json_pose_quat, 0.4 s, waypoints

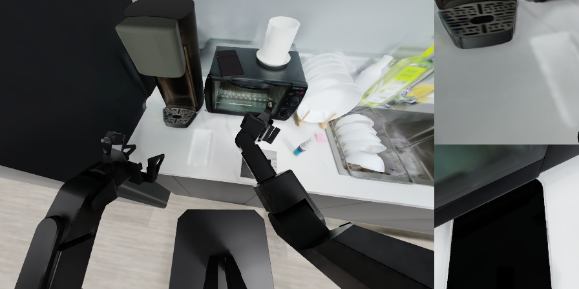R 580 -164 26, 55 -42 -72, -60 -80 1, 98. L 404 243 133, 81 -26 -53, -31 -95 0, 99. Base. Camera 217 26 510, 50 0 -87, 0 -100 0
{"right": {"position": [0.580, -0.164, 0.026], "rotation": [0.121, 0.881, -0.291, 0.352], "gripper": 0.098}, "left": {"position": [0.404, 0.243, 0.133], "rotation": [0.074, 0.865, -0.138, 0.477], "gripper": 0.099}, "base": [0.000, 0.000, 0.000]}

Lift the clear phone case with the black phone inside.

{"right": {"position": [0.585, -0.151, 0.019], "rotation": [0.111, 0.883, -0.291, 0.351], "gripper": 0.100}, "left": {"position": [0.404, 0.243, 0.132]}}
